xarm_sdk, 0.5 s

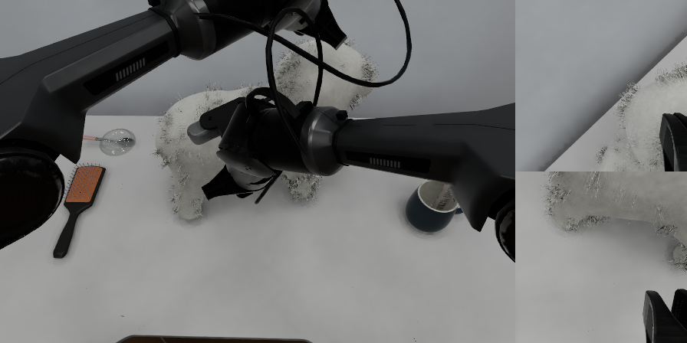R 350 35 239, 44 13 -89, 48 -87 11, 14. L 501 -56 428, 72 -28 -63, -59 -72 -36, 0. Camera -2 4 708, 62 2 -79, 2 -100 -1
right.set_servo_cartesian([349.6, 34.6, 238.7, 172.9, -26.5, 32.3])
right.set_gripper_position(118)
left.set_servo_cartesian([501.3, -56.2, 428.3, -150.1, -43.2, -61.0])
left.set_gripper_position(0)

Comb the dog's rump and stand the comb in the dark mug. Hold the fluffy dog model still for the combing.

right.set_servo_cartesian([354.0, -116.2, 262.6, 168.2, -12.4, 60.5])
right.set_gripper_position(293)
left.set_servo_cartesian([496.5, -64.5, 439.4, -145.6, -44.1, -65.6])
